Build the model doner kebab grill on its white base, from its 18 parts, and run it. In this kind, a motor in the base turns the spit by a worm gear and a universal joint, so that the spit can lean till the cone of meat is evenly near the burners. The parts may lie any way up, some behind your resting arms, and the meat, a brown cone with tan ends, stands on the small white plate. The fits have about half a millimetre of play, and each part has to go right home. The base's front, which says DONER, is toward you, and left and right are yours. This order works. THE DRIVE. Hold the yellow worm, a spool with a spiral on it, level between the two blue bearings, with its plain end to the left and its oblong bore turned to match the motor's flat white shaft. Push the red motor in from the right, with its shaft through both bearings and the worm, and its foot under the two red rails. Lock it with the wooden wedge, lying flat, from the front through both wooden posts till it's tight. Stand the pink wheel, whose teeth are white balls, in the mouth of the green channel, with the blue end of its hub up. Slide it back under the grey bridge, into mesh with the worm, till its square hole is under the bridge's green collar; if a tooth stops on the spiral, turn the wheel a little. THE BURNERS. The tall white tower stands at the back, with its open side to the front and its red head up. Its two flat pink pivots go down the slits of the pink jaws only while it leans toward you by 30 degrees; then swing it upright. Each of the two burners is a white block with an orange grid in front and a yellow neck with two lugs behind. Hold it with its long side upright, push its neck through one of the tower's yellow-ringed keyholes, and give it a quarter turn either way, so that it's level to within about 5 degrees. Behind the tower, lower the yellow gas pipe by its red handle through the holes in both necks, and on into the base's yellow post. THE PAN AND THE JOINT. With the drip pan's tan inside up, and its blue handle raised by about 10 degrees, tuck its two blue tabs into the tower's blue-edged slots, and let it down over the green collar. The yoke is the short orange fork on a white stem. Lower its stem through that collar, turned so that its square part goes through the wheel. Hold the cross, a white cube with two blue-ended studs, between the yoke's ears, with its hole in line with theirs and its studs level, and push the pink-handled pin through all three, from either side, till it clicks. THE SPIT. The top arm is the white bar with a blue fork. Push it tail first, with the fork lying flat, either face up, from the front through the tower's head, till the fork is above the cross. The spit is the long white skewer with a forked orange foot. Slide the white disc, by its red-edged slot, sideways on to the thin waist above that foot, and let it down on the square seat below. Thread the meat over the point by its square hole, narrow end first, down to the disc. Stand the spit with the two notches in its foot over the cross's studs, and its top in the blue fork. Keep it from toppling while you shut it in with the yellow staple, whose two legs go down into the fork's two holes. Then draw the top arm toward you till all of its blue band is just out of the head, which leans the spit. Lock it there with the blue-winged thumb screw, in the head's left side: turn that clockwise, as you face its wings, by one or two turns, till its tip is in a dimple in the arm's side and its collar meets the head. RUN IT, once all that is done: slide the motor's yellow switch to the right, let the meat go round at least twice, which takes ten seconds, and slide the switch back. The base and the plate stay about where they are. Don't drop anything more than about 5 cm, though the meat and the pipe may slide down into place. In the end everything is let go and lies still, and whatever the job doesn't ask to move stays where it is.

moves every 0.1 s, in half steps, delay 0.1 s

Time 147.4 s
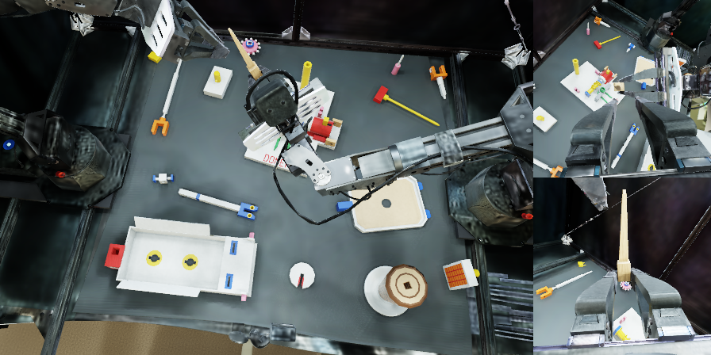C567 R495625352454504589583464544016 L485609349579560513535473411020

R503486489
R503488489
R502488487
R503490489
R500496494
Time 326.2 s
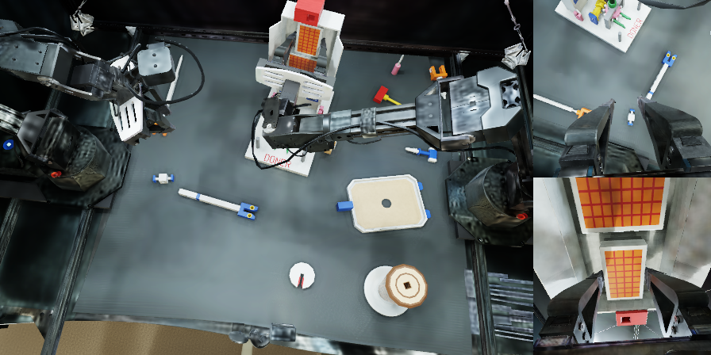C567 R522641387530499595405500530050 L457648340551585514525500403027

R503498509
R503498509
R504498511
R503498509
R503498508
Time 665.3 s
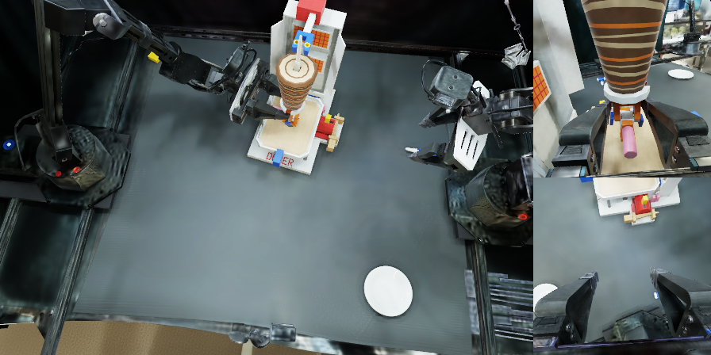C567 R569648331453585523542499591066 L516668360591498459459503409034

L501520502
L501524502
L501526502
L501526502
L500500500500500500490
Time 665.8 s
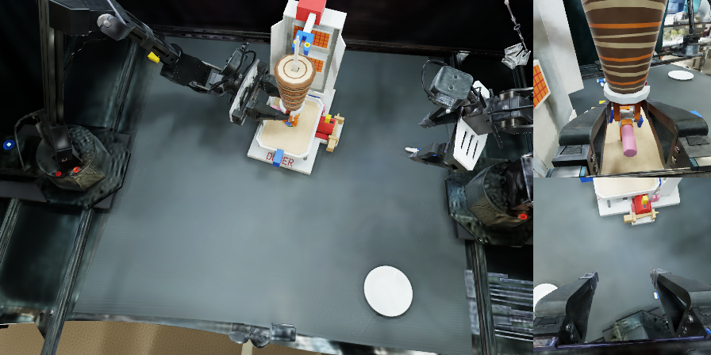C567 R569648331453585523542499591066 L516668360591495459459503409034

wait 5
L500502500
L501500502
L501500504
hold
hold
L501500504
hold
L501500504
L501498504
L501500502
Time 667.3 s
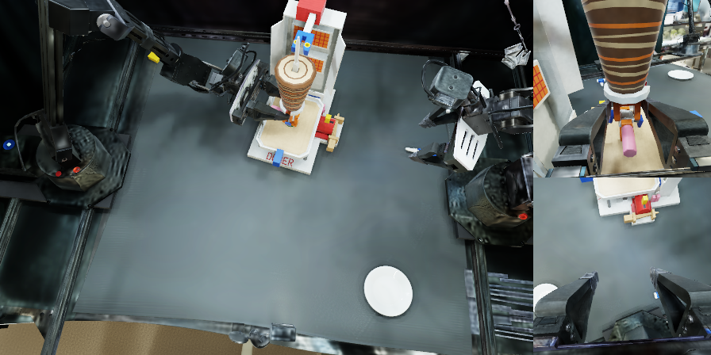C567 R569648331453585523542499591066 L516668359591496459459503409034

hold
L501500504
hold
L501502502499500503490
L501506504497500505490
L501508502
L501510502
L501512502
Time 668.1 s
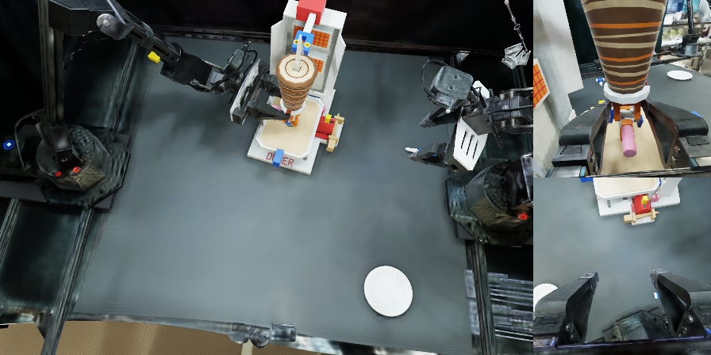C567 R569648331453585523542499591066 L516668360591496458459502409034

L501516502
L501520502
L500522500
L500500500500500500490
hold
hold
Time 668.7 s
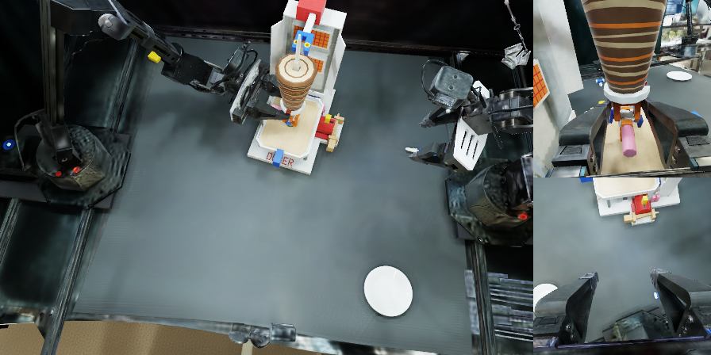C567 R569648331453585523542499591066 L516668360591496458458502409034

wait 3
L501500502
hold
L501498504
hold
L501498504
L501498504
L501498504
L501496502
L501498504
hold
L501498504
L501498504
hold
L501500502
L501504502501500502490
L500506500
L503508501501502504490
L500512500
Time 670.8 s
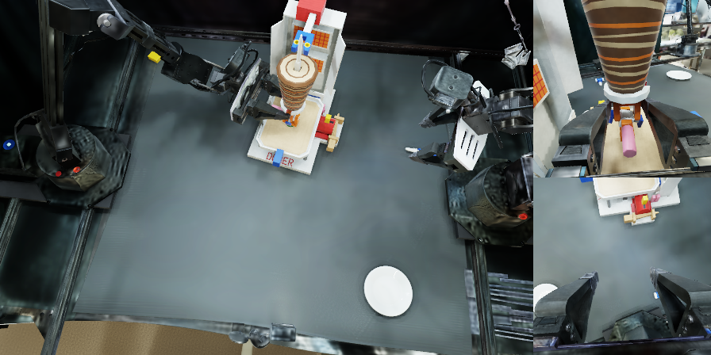C567 R569648331453585523542499591066 L516668360590497458458501409034

L500516500
L500520500
L501524502
L501522502
L500500500500500500490
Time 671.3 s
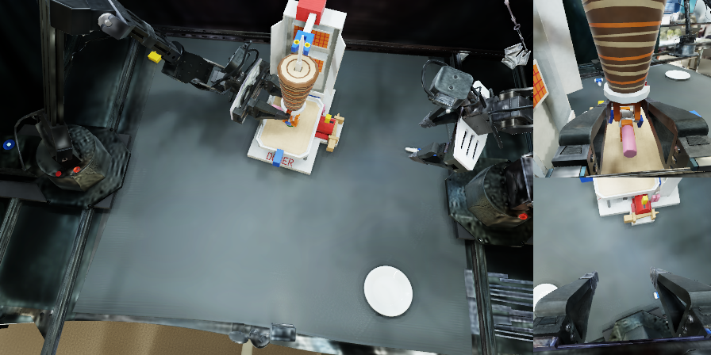C567 R569648331453585523542499591066 L516668360590496457457501410034

L500500500
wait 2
L497502497
L494500496499500503490
L494498496
L494494496
L494490496
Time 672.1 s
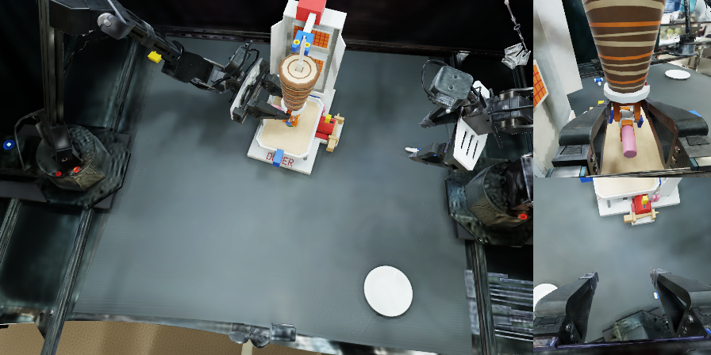C567 R569648331453585523542499591066 L516668360590497457457501410034

L494488494
L494486496
L494486494
L494486489
L495484485498504501490
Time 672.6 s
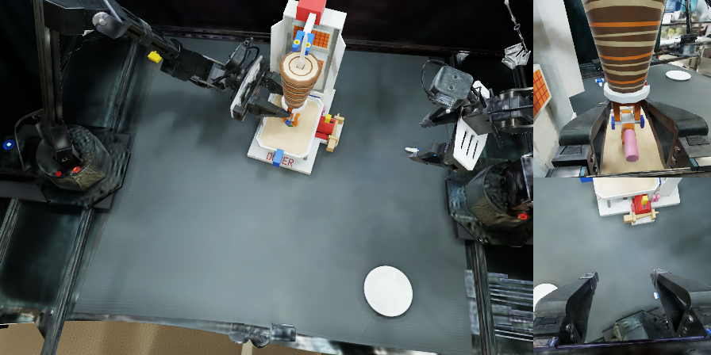C567 R569648331453585523542499591066 L516666360590498457457501410034

L496480489499502498490
L499478496
L499484496
L499490496
L498488494
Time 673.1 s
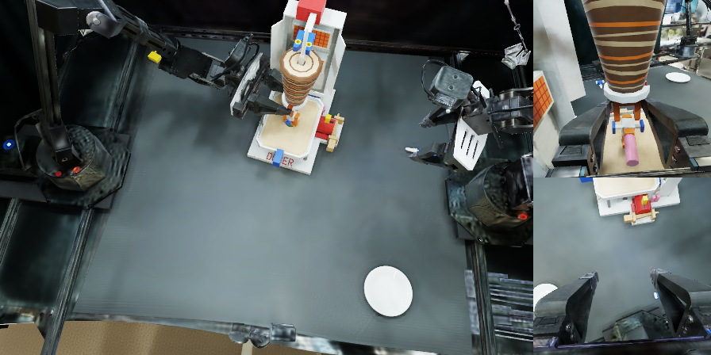C567 R569648331453585523542499591066 L516664360590498457457501410034

L498490494
L499490496
L499488496
L498492494
L499494496
L499498496
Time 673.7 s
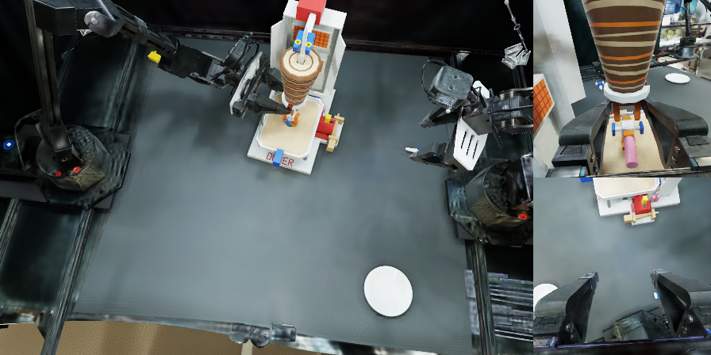C567 R569648331453585523542499591066 L516663360590497457457501410034

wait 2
L499506498
L498512501
L496518501
L496524501
L497524503
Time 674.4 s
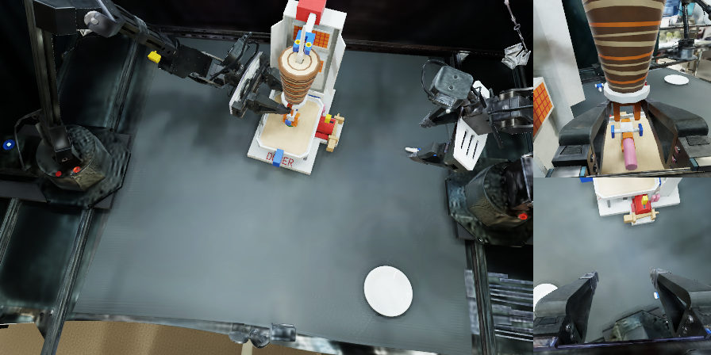C567 R569648331453585523542499591066 L516663359590496456456502410034

L498522501
L497518505
L497516503
L499516503
L497518505
L499514503
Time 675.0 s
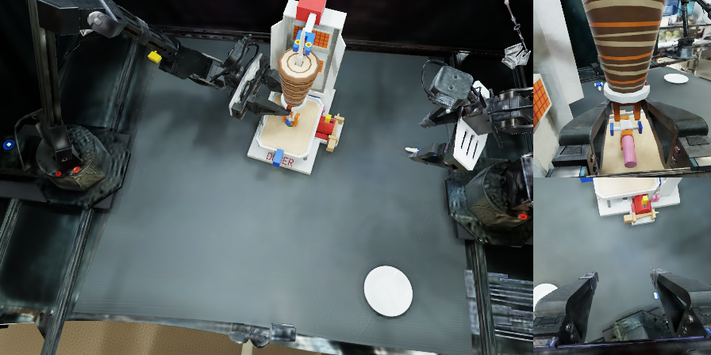C567 R569648331453585523542499591066 L516664359590496456456502410034

L499508503
hold
hold
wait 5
L498502501499500498490
L498502501
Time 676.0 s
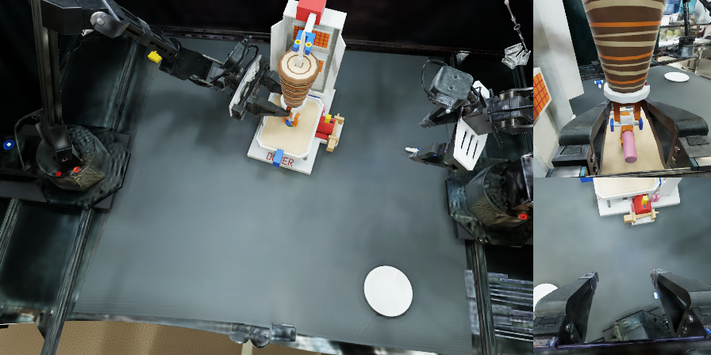C567 R569648331453585523542499591066 L516665360590497456456501410034

L498504501
hold
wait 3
L500502500
L500504500
L501508502
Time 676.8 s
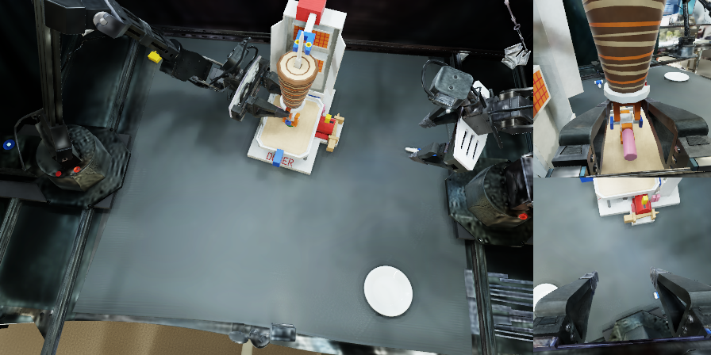C567 R569648331453585523542499591066 L516666360590496456456501410034

L501508504
L500508500
L501506502
L503504501
L504506499
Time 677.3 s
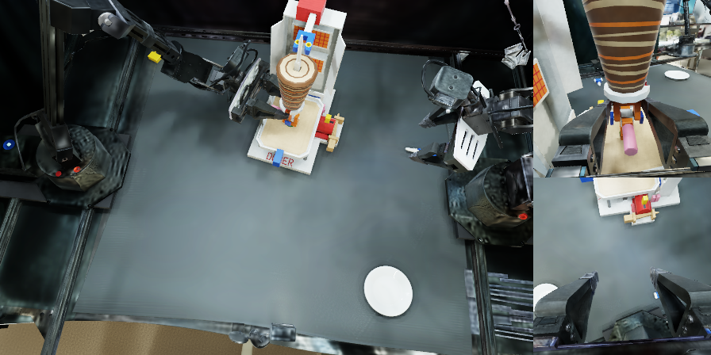C567 R569648331453585523542499591066 L515668360590496456456501410034

L504506499
L506508498
L504510499
L504512499
L502514499
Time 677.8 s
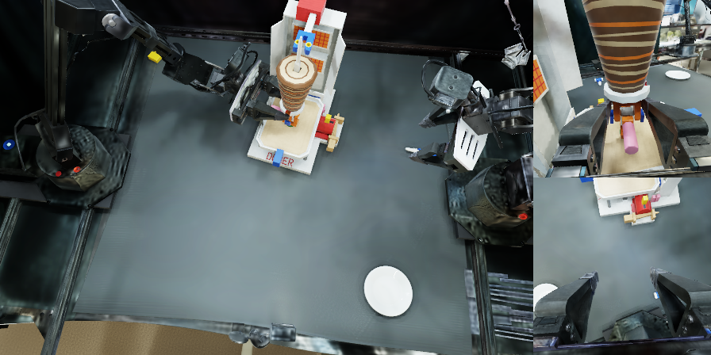C567 R569648331453585523542499591066 L516670360590495457457501410034

L503514501
L502510499
L502508499
L502506499
L502506499
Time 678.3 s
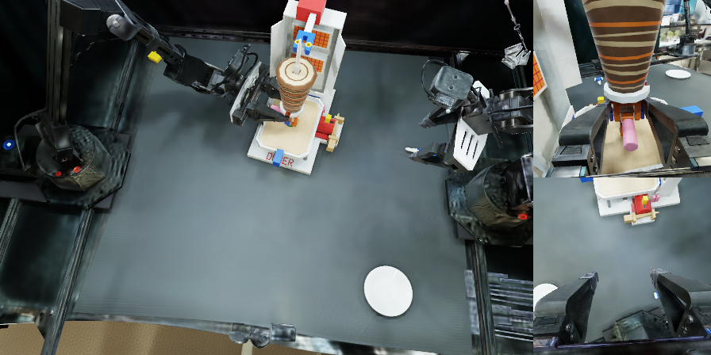C567 R569648331453585523542499591066 L516671360590495457457501410034

L502506499
L502506499
L502506499
L502504499
L500506500
L502506499
L500502500
L499500498499500504490
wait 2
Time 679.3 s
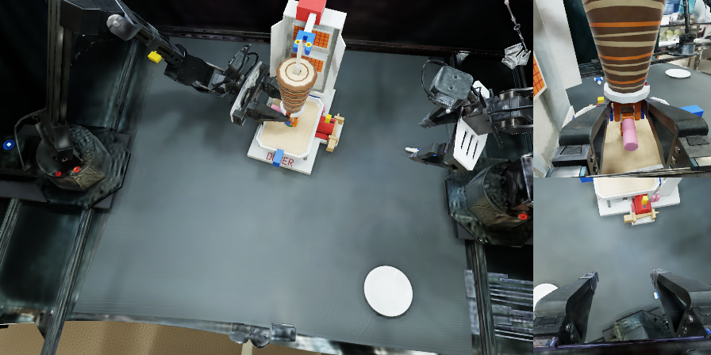C567 R569648331453585523542499591066 L516671360590495456456502410034

hold
hold
L500498500497500503490
L498500501493500504490
L501496502492498503490
L498498501491500503490
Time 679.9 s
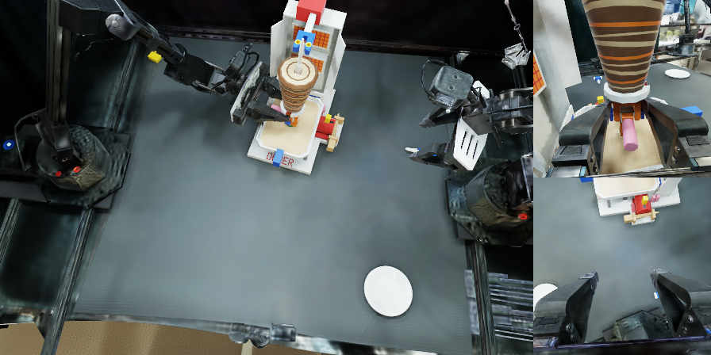C567 R569648331453585523542499591066 L516671360590496456456500410034

L498498501489500504490
L501498502489500504490
L499498503489500504490
L500496500491500503490
L500496500490500501490
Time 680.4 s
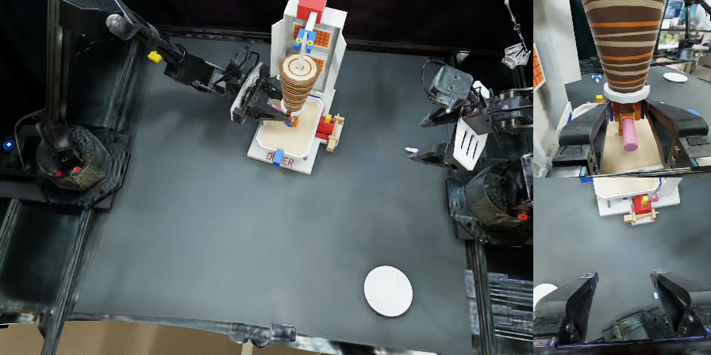C567 R569648331453585523542499591066 L516671360590496457457493410034

L500496500490500501490
L500496500492500501490
L499492498
L499494498
L500494500
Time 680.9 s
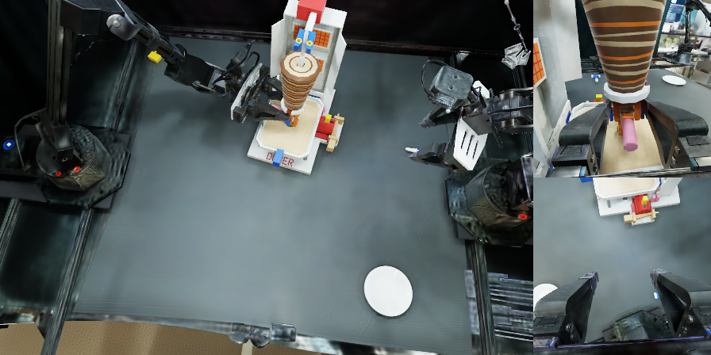C567 R569648331453585523542499591066 L516671360590495457457489410034

L500494500
L500494500
L500494500
L499496498
L500496500
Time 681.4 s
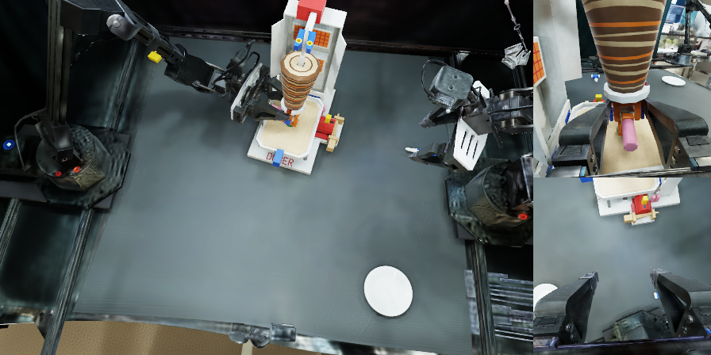C567 R569648331453585523542499591066 L516671360590495457457488411034

L499496498
hold
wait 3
L500498500500500500514
L500500500500500500510
L501498502500500500508
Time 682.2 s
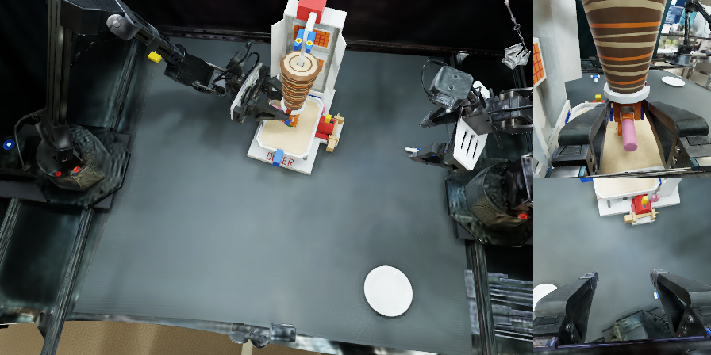C567 R569648331453585523542499591066 L516670360590494457457488411039

hold
hold
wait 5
L472494511
L444492521501502502500
L436492522
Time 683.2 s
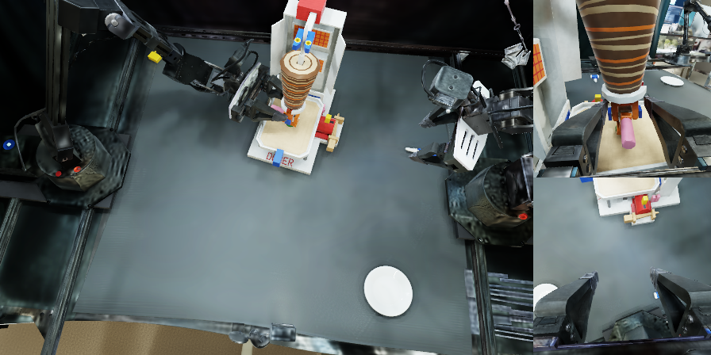C567 R569648331453585523542499591066 L514670361590495457456488411043

L442478522500512513500
L449462513499520523500
L450460515503520533500
L450466521506516538500
L451472529511508540500
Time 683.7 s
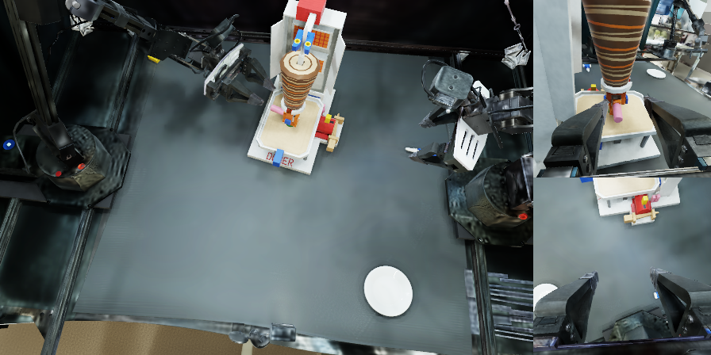C567 R569648331453585523542499591066 L501663366585508448451478416043

L451476537514502542500
L451478544515496539500
L454480551517490539500
L453482556516484537500
L455482560518480536500
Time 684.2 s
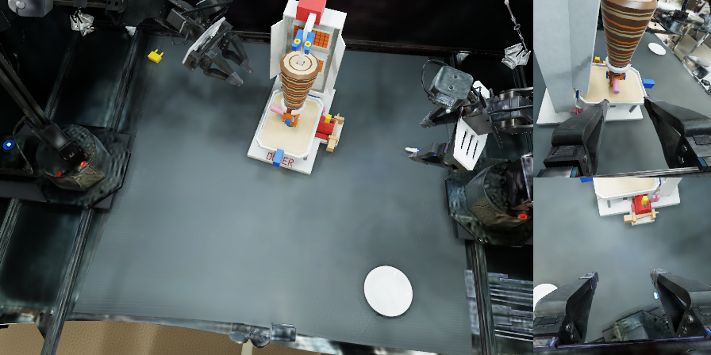C567 R569648331453585523542499591066 L490658374579538452462469413043

L451486563517476532500
L451490563515474531500
L450502559511472532500
L447514556507472534500
L447528549504472532500
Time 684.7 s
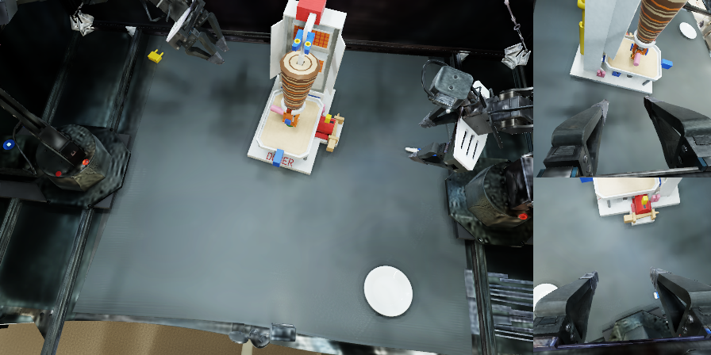C567 R569648331453585523542499591066 L478657386573562471489469406043

L444536548502472531500
L443540544499470530500
L439546539498468530500
L434548537496468533500
L434548535496468533500
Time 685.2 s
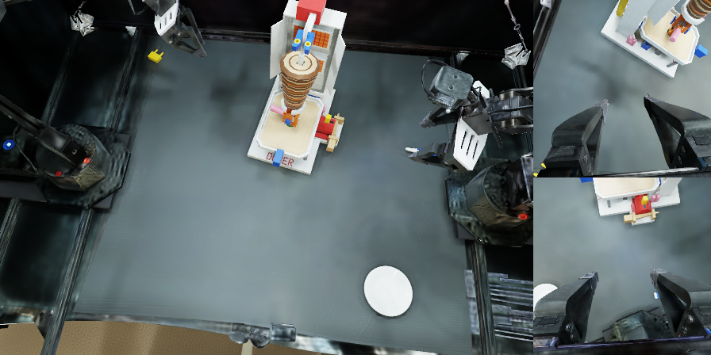C567 R569648331453585523542499591066 L465663395561578487520469407043

L432544536499468530500
L430544536501466529500
L425540536501466527500
L427538535501466527500
L425536534503464527500
